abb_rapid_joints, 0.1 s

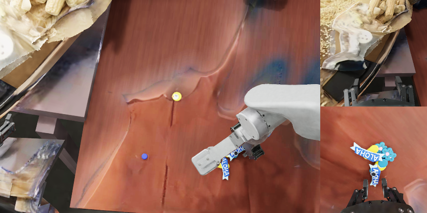R joints 82 47 -120 -101 9 28 49, 347 -203 29, 0 1 -100, 91 41 0, 27. L joints 4 15 -21 -116 13 54 -51, 464 314 201, 78 -23 -57, -29 -96 -1, 70. Camera 119 36 1151, 30 -6 -95, -19 -98 0
T_ROB_R: MoveAbsJ [81.9,46.7,-120.2,-100.7,9.1,28.3,49.2], vmax, fine, tool0;
T_ROB_R: g_MoveTo 27.1;
T_ROB_L: MoveAbsJ [3.8,15.2,-20.8,-116.5,12.8,54.1,-51.4], vmax, fine, tool0;
T_ROB_L: g_MoveTo 70.4;

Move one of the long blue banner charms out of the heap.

T_ROB_R: MoveAbsJ [80.6,45.9,-120.4,-99.6,8.9,27.9,48.3], vmax, fine, tool0;
T_ROB_R: g_MoveTo 27.3;
